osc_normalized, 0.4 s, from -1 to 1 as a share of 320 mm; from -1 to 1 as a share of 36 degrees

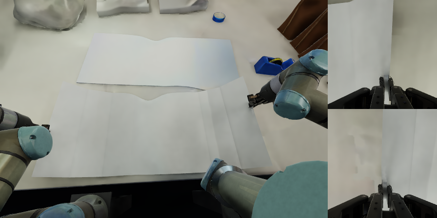R 395 -418 146, 14 0 -99, 0 100 0, 9. L 306 471 144, 14 0 -99, 1 100 0, 9. Camera 81 24 743, 46 -5 -89, -6 -100 3

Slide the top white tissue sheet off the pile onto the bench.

[-0.012, 0.017, 0.004, 0.000, 0.000, 0.000, 0.99, -0.011, -0.014, 0.003, 0.000, 0.000, 0.000, 1.00]
